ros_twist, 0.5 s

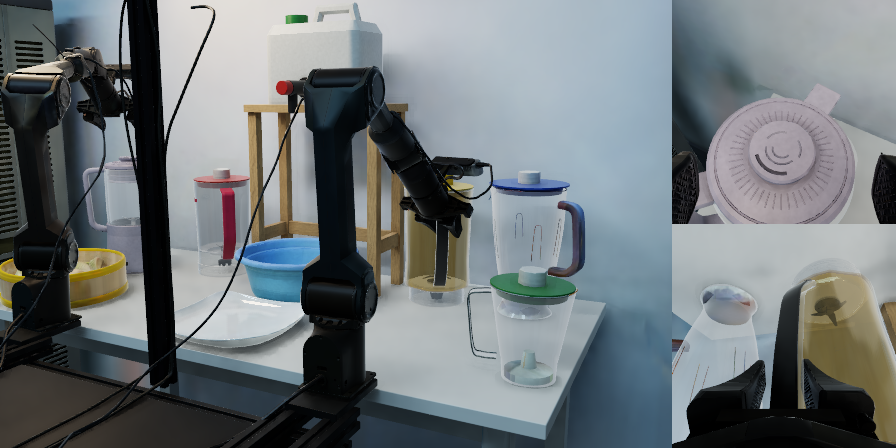R 411 -315 170, 68 -16 -71, 23 97 0, 31. L 374 474 360, 72 35 -60, 43 -90 0, 73. Camera -817 -725 421, 87 46 -18, 47 -88 -1

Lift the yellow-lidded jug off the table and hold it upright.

right_twist: {linear: {x: 0.000, y: -0.001, z: -0.001}, angular: {x: 0.00, y: 0.00, z: 0.00}}
right_gripper: {position: 0.031}
left_twist: {linear: {x: 0.000, y: 0.000, z: 0.000}, angular: {x: 0.00, y: 0.00, z: 0.00}}
left_gripper: {position: 0.075}
